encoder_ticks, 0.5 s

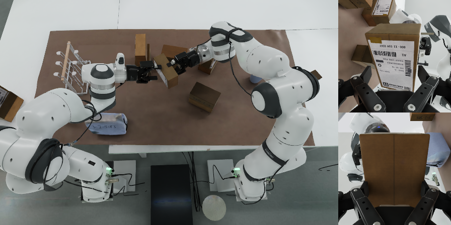R joints 12 19 5 -110 82 85 -41, 433 22 250, -48 88 0, 0 0 -100, 79. L joints -23 -21 -4 -147 -99 127 34, 419 62 254, 18 -94 -29, 6 -29 96, 88. Camera -140 10 1135, 37 1 -93, -1 -100 -1
2182,2265,2105,795,2979,3019,1579,79,1781,1808,1998,377,922,3494,2438,88

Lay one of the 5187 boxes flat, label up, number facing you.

2182,2266,2105,796,2978,3019,1579,38,1780,1890,2018,371,808,3396,2575,88
